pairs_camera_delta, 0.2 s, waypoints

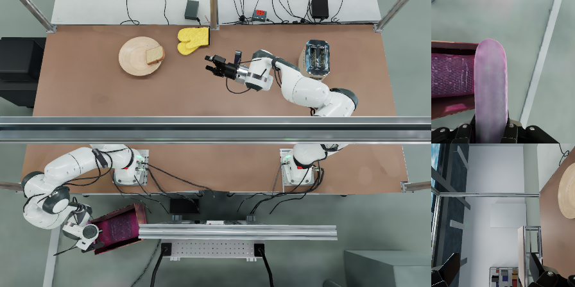R -52 -416 1334, -94 -34 9, 0 25 97, 89. L -795 582 1660, -40 35 85, -86 17 -48, 32. Camera 2358, 0 -25 -97

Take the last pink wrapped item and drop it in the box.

R: position x=+0 y=+0 z=+0 rotation rx=+0.1 ry=-0.1 rz=+0.0 grip=-1 | L: position x=-1 y=+5 z=+19 rotation rx=+0.0 ry=+0.2 rz=+0.0 grip=-32
